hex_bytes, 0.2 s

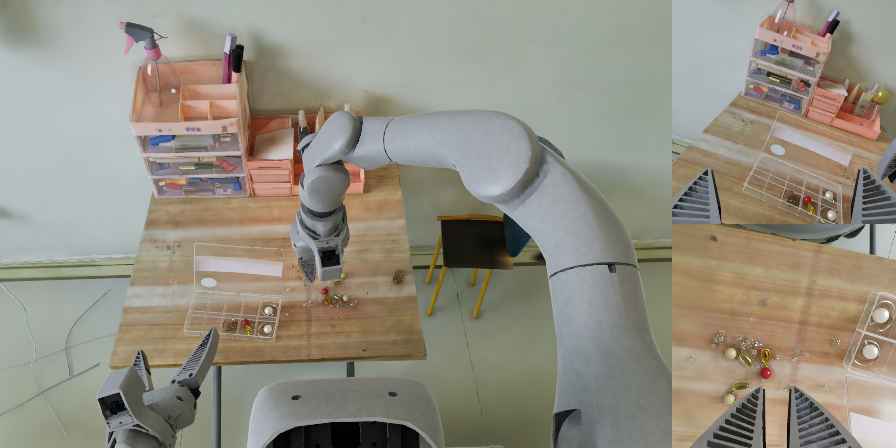R -44 918 669, -6 99 14, -98 -3 -20, 20. L -264 824 461, -2 35 93, 94 -31 14, 119. Camera 995, -1 75 66, 100 1 0

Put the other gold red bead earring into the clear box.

7E376483D8168045B2D7480080080080080080002B
